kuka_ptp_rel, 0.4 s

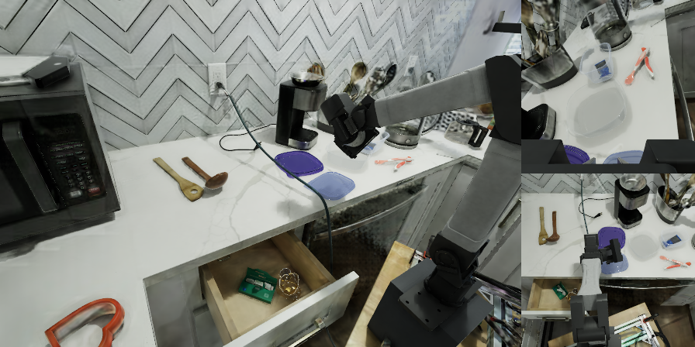R joints 5 92 60 -20 59 73, 390 -94 135, 38 -83 -40, -89 -22 -40, 24. Camera -73 503 474, 72 -44 -53, -49 -87 5

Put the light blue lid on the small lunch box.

PTP_REL {A1 1.67, A2 3.80, A3 -2.85, A4 0.00, A5 0.99, A6 1.74}
GRIP(24.0)
